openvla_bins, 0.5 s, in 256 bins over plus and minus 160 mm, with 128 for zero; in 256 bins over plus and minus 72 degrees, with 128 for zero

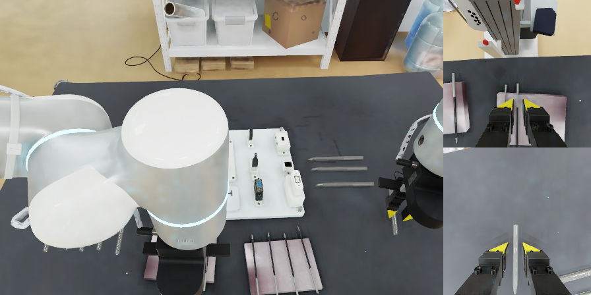R 360 131 633, 1 65 76, -97 -18 17, 22. L -54 215 555, 1 65 76, -100 -1 2, 14. Camera 592, -1 -66 -75

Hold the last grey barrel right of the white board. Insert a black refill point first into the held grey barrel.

129 131 131 128 128 128 70 129 131 130 128 128 128 43
